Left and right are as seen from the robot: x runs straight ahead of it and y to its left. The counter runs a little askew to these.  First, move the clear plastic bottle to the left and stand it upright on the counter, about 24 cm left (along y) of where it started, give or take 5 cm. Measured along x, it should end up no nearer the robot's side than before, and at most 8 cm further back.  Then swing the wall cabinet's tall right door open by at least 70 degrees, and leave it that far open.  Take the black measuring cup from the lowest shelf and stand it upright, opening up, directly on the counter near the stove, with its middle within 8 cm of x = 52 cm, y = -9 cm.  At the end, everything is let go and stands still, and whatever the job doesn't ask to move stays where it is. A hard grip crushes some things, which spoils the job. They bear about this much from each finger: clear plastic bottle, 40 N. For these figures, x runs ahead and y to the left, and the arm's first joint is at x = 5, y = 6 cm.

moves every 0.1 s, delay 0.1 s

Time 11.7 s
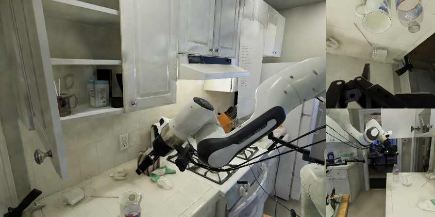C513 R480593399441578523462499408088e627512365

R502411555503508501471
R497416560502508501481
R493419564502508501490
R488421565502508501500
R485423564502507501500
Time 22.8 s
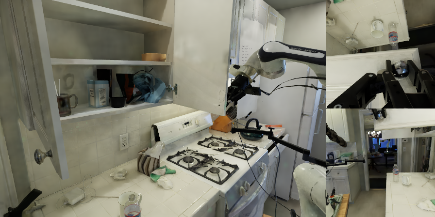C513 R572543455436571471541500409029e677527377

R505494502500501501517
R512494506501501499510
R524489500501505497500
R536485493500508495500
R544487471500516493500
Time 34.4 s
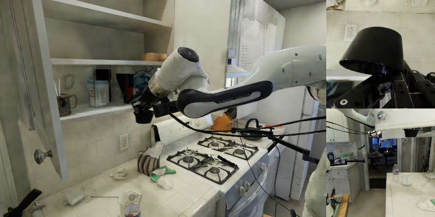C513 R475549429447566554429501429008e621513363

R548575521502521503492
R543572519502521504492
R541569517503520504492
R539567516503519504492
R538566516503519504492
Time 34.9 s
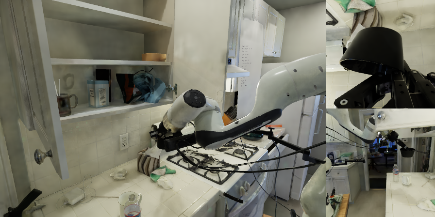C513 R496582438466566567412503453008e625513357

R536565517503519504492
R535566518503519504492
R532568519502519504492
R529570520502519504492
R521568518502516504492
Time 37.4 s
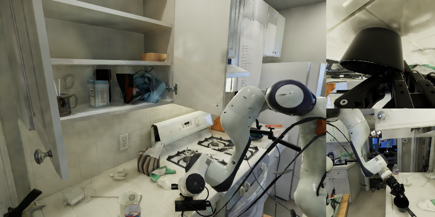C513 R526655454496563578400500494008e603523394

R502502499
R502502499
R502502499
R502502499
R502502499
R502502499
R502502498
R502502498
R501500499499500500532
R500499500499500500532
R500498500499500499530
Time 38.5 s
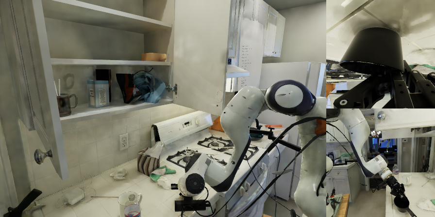C513 R526655454496563578400500494014e603523394

R498496500500500500521
R497485497500499500512
R497475495
R498458486
R500443479
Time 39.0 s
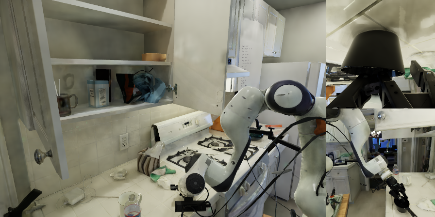C513 R525655453495564576400499495040e604522393

R503431469502499498500
R506426463504499498500
R508436467504498497500
R511448474504498497500
R512466485503498497500
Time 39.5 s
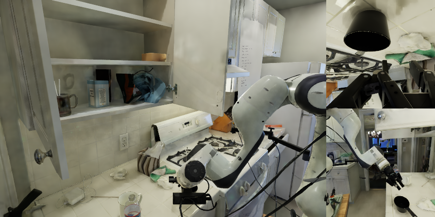C513 R523638443495565576400497496040e611516376

R511479492502499497500
R508487496501499497500
R506491497501499497500
R504492497500499497500
R504491497500499497500
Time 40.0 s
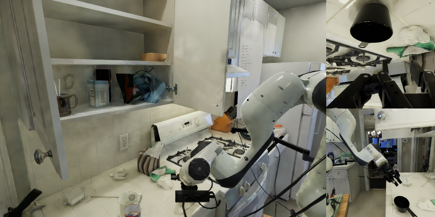C513 R525633441495563577400498496040e615514368

R503491498501499497500
R502492498
R502496499
R502499500
R502501502
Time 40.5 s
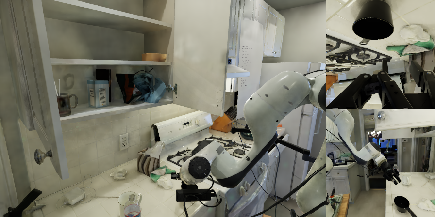C513 R526631440496563578400500494040e616514366

R501501502
R499501501
hold
R498501500
R498501500
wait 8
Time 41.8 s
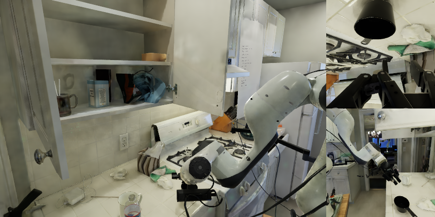C513 R526631440496563578400501494040e616514366

hold
hold
hold
hold
hold
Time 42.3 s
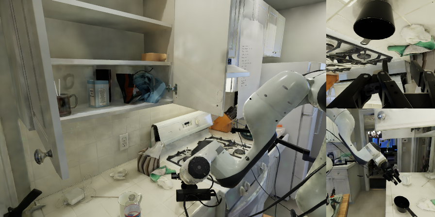C513 R526631440496563578400501495040e616514366

done
